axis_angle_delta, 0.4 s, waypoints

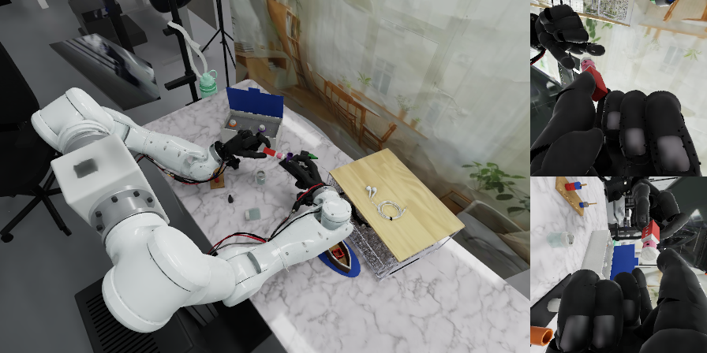R 474 -8 243, -22 88 43, -64 -46 61, 27, tips 1 -125 193, 18 -151 189, 11 -119 114, 15 -111 103, 21 -115 96. L 438 73 255, 46 -86 -19, 72 24 65, 16, tips -22 142 198, -17 157 198, -11 118 119, -7 114 105, 2 117 92. Camera 42 -428 964, 37 47 -80, 79 -61 0

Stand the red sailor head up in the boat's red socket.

right position: 0.0 0.0 0.0; rotation: -0.37 0.41 -0.83 0.1; gripper: 3.0; thumb: 0.1 0.0 0.0; index: 0.0 0.1 0.0; ring: 0.0 0.0 0.0
left position: -0.1 -0.5 0.1; rotation: -0.55 -0.70 -0.46 1.0; gripper: 0.0; thumb: 0.0 0.0 0.0; index: 0.0 0.0 0.0; little: 0.0 0.0 0.0
